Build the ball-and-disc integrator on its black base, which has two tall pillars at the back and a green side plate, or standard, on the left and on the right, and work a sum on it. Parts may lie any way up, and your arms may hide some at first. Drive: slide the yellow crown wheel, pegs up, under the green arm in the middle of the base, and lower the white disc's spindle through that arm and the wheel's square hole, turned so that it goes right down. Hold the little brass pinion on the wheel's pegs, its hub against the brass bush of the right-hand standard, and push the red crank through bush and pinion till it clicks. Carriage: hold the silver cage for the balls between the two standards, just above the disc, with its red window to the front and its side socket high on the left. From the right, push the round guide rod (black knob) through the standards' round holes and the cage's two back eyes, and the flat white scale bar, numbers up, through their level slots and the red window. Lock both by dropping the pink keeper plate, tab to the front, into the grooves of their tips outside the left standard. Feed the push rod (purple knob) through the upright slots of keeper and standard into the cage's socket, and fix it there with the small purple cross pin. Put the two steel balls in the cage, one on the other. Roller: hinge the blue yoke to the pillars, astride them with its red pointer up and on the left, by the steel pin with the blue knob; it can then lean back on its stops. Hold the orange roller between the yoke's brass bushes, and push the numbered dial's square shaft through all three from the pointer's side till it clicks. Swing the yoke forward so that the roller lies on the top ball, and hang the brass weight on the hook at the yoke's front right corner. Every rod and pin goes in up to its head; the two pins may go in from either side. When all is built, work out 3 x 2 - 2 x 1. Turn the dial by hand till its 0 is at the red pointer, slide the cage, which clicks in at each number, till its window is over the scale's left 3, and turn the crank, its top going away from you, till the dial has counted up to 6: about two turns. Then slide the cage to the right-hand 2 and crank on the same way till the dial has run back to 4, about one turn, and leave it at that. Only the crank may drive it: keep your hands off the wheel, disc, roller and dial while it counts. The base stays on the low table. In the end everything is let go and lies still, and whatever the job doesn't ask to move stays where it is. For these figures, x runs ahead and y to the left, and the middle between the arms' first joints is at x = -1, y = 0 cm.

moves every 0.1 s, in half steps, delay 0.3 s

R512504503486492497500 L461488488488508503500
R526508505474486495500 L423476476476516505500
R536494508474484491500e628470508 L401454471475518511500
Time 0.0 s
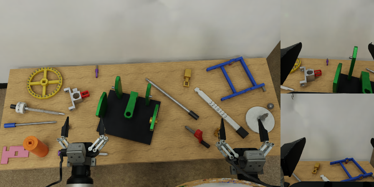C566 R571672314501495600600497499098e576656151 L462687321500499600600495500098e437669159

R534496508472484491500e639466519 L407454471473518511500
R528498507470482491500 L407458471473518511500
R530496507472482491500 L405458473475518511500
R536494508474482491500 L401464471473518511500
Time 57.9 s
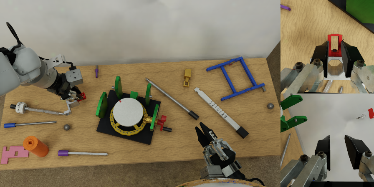C566 R543682311452500587534408519026e643642195 L450724348535593507533495406021e404592278

L523414407508496466490
L526404419514494463490
L525398431520492463490
L526404451522492465490
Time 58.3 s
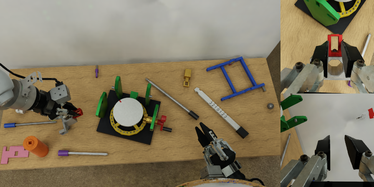C566 R543682311452500587534408519026e643642195 L452707325555583510533489406021e387589250

L528414469522494469490
L525416481525496471490
L527412487528494469490
R492494502500498506500 L536400496534496464490
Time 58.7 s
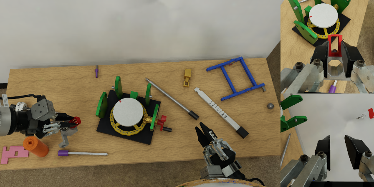C566 R543682311452500587534408519026e643642195 L455690315570568522535494407021e377602220

R484490503499498512500 L540394498538500462490e535586434
R459474512499496528530 L550408498536504462490
R439464517498492542530 L560418501536506462490
R435460523496490548521 L572434512532508460490
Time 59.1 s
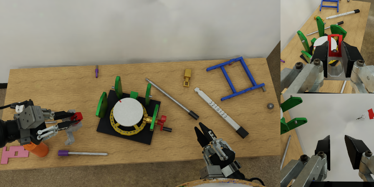C566 R542681311451498587538409519026e641646195 L462669313584539537537507408021e381631197

R439466523494490546505 L577448520526512459490
R445468525494492544500 L578476542516510461490
R449474526492492544500 L577492562508506460490
R450482532490492544500 L576512580500504464490
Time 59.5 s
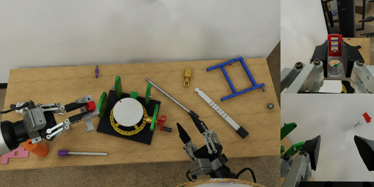C566 R530674314448485584563427526055e633659195 L476654314593504537535519408021e386645199

R450486538486492545500 L572526592495504470490
R452496546484494545500 L561540595491502478490
R456502550484498543500e419566520 L553546595491500484490
R459516556480500539500e415560518 L542542578492498490490
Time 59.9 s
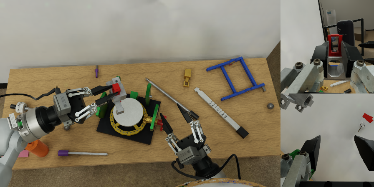C566 R521671320450476583580450534055e623671198 L489654327592482534536513408021e395663213

R463524558478502537500 L535536564492498492490
R473526553483504529500 L520522541494500496490
R478526543485504521500 L513514527
R485520529489502513500 L505506512
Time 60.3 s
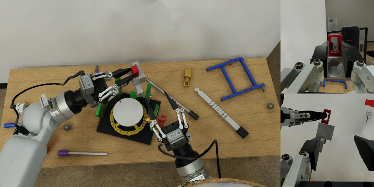C566 R512673332458473587591486540055e607684202 L500663345590473535537503407021e409678229

R489512517494502510500 L506502504
R496506510 L504500500
R496500504
hold
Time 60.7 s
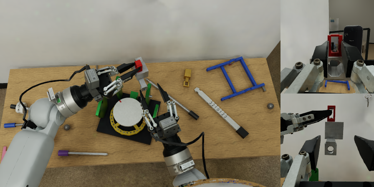C566 R509678339463476590592500538055e598689205 L502665348590473536537502407021e412679233

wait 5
R491494520498498498500
R484490533
R484484535500498498500
R489492529
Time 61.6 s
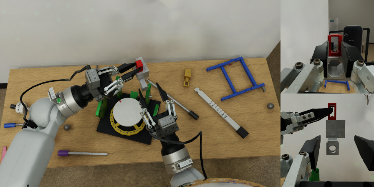C566 R508678340463477590592501538055e596690207 L502665348590473535537502407021e413679234

R493494526e502504532
R493496522e506502532
R494498510
R496498508
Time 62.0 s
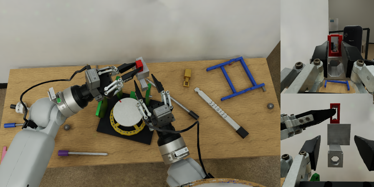C566 R505676346462478590592501539055e594692211 L502665348590473535537502407021e413679234

R495500512
R495498514
R493498514e507500522
R495498512e511498525
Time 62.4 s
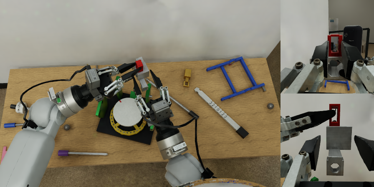C566 R504675349462478590592500539055e595692216 L502665348590473535537502407021e413679234

R496498506498498500460
R498502500498498500460
R500498498500500498460
R500498498502500498465
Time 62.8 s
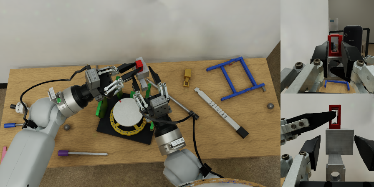C566 R503675351462478590592501539045e595692219 L502665348590473535537502407021e413679234

R498498498502500500465
R498498498500500500465
hold
hold
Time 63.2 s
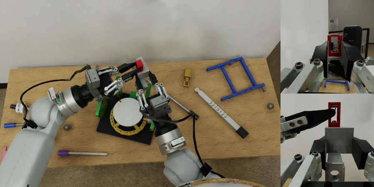C566 R503675351462478590592501539036e595692220 L502665348590473535537502407021e413679234

hold
hold
L500500500500500500514
L500500500500500500512
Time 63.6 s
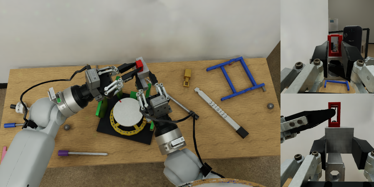C566 R503675351462479590592501539036e595692220 L502665348590473535537502407021e413679233

L477508489500500500510
R504500502 L451516478
R504500502 L441522479
L447520483
L465512488
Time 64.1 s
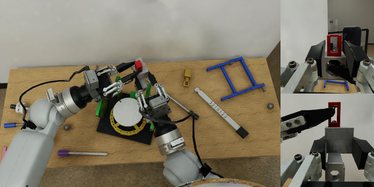C566 R503675351462478590592501539036e595692220 L498666346590472534536502407032e411679232

L476510493
L488504495
L494504498
L496502498
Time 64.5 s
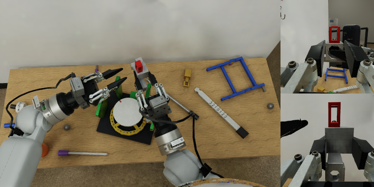C566 R503675351462478590592501539036e595692220 L491668343590473535537502407032e409677228

hold
hold
hold
hold
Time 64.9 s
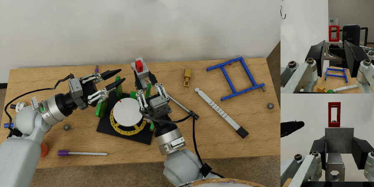C566 R503675351462478590592501539036e595692220 L490669343590473535537502407032e408677228

R532482502517508489490 L504494504501508520522
R564464503535518478490 L506488506504518542522
R570468507541522474490 L506470510508522548515
R554480505541518474490 L509472510508522548500
R542486506543514474490 L512478507506522548500
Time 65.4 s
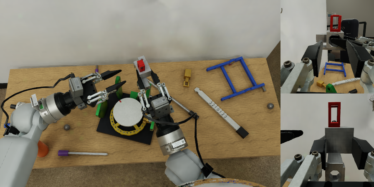C566 R507671351464472589593492535036e597692220 L490670343593483531533505406044e406674230

R540488508543512472490 L510476508506520548500
R532494510542508470490 L510476508506520548500
R526494509544504470490 L510476508506522548500
R518498509544498468490 L509476510506522548500e496420584
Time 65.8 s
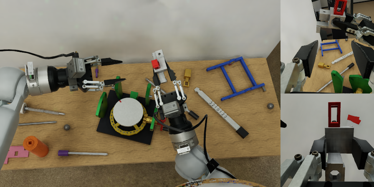C566 R517664350467450580593466517036e600691223 L491666345597517516514516402053e399662244

R515502511542496468490 L509478512506520546500e500412582
R509504510540492466490 L506484508506516538500
R504504510538490466490e546460588 L506488508505512530500
R498506510536486464490e551448595 L506494504501508520500
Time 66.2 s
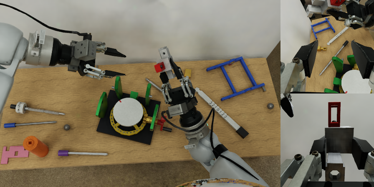C566 R520662349454435561583444502036e604688233 L492663346587549503492521403053e398649260

R484512505532482462490 L508492502501506512500e495448522
R480514505530480461490 L504500502500502506500e486450509
R478514505528478461490e528438587 L496504502
R476514509526476461490e527428593 L496504502
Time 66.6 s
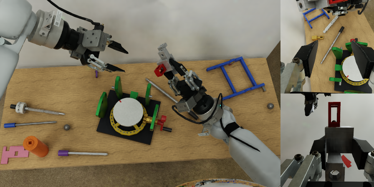C566 R520662350433436537566426490036e611681249 L493660347576565498480521404053e399639269

R466518504526474457490
R458520502522476459490 Le490470500
R456522504518478459490 Le488464499
R454524500514480465490e500418580 L496504500
